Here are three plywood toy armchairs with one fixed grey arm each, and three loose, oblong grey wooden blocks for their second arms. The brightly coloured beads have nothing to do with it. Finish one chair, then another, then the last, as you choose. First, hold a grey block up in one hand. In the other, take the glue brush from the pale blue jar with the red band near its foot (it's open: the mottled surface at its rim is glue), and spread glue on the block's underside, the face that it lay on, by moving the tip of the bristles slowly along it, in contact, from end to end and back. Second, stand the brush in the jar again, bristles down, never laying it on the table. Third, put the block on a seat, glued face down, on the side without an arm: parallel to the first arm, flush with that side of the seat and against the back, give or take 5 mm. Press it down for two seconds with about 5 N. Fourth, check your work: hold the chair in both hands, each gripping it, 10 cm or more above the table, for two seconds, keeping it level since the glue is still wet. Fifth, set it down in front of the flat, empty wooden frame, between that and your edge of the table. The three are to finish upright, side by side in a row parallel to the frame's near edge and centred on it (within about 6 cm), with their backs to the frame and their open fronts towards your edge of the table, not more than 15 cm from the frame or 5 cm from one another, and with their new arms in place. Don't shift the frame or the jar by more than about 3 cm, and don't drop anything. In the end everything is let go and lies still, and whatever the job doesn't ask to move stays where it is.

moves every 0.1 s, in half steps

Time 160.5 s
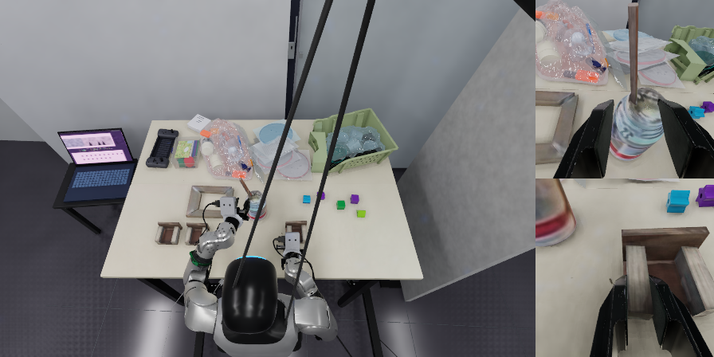C557 R520750354499541591600500501017e542736275 L477713374525530592595474482037e440725309

R481516496501496503490
R479512495498494503490
R479512495498494503490
R480512494498494503490
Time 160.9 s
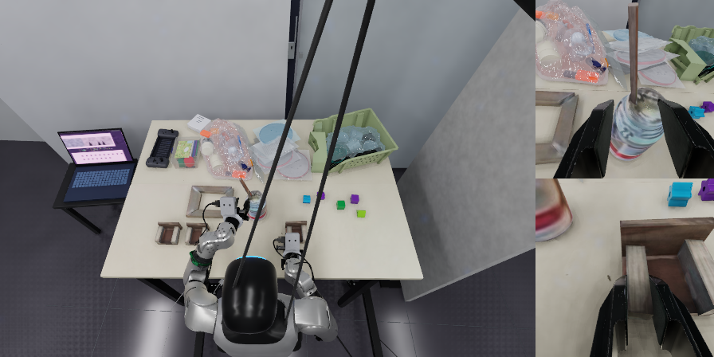C557 R520752354500541591600500500017e542736275 L477713374525530592595474482037e440725309

R481516489494494501490
R480522486490494500490
R481522485490494500490
R481522485490494500490
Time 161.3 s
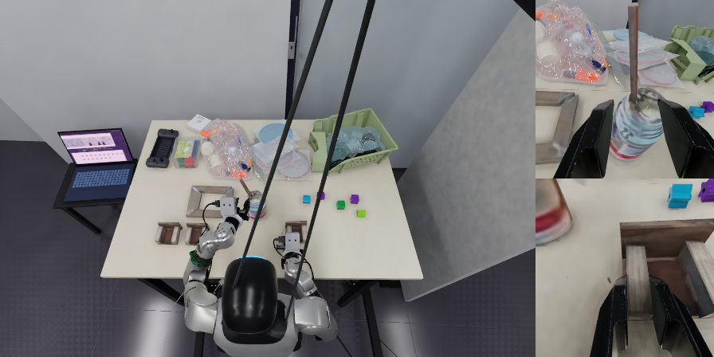C557 R520752355500541591600500500017e542736275 L477713374525530592595474482037e440725309

R482524483490494500490
R482524483490494500490
R482522483490494500490
R482522483488494499490
R482522483489494498490
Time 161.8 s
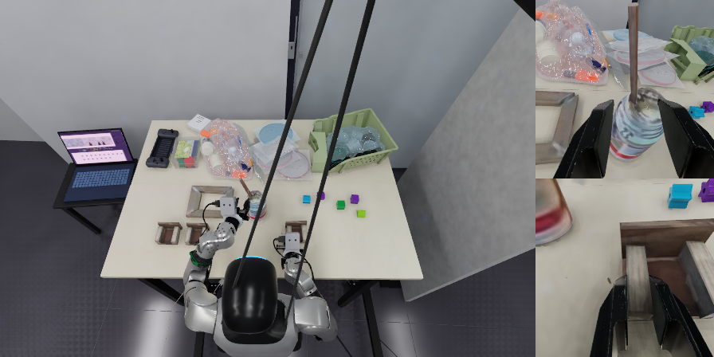C557 R520752355499541591600500500017e542736275 L477713374525530592595474482037e440725309

R482522483489494498490
R482522483490494500490
R482522483490494500490
R482522483490494500490
R482522483491494499490
R482522483491494499490
R482522483490494500490
